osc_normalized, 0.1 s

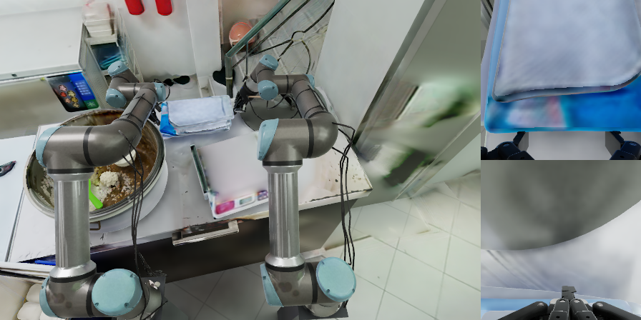R 804 -49 66, -4 49 -87, -100 -5 2, 0. L 809 306 36, -4 -37 -93, -100 -6 6, 88. Camera -171 -18 1081, 56 -4 -82, -6 -100 1

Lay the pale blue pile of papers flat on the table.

[0.003, 0.000, -0.008, 0.000, 0.000, 0.000, 0.99, 0.000, 0.001, -0.009, 0.000, 0.000, 0.000, -1.00]
